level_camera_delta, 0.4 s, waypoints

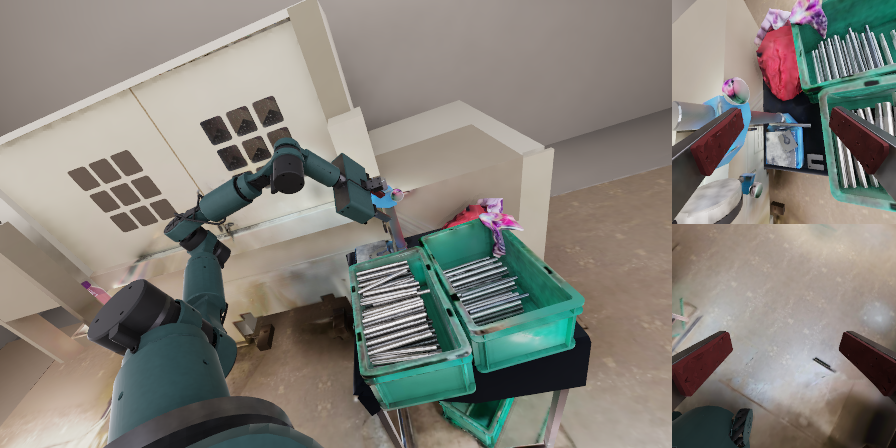R 483 835 -219, 43 87 26, 55 -2 -84, 86. L -10 372 620, 50 81 30, -3 36 -93, 67. Base. Head 58 43. Camera 645, -18 52 84, 94 33 0

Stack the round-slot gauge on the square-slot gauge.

R500500500 L407457514513510481501 B500500500 E500500
